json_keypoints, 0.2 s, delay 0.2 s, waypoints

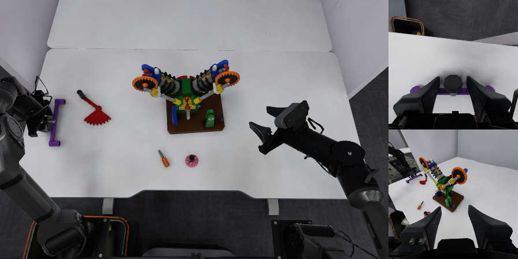R 291 -184 237, 65 59 -49, 67 -74 0, 61. L 369 517 18, 0 1 -100, 99 11 0, 59. Camera -1 3 849, 39 -1 -92, 1 -100 2
{"right": {"points": [213.4, -254.9, 295.2, 263.8, -154.4, 236.8, 318.1, -214.2, 236.6]}, "left": {"points": [368.9, 515.4, 137.7, 408.2, 520.9, 17.8, 329.9, 512.6, 17.6]}}

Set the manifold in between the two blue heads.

{"right": {"points": [214.0, -254.9, 295.5, 264.5, -154.8, 237.0, 318.2, -214.1, 236.6]}, "left": {"points": [367.3, 515.6, 134.7, 407.4, 521.2, 15.0, 328.3, 513.0, 14.5]}}
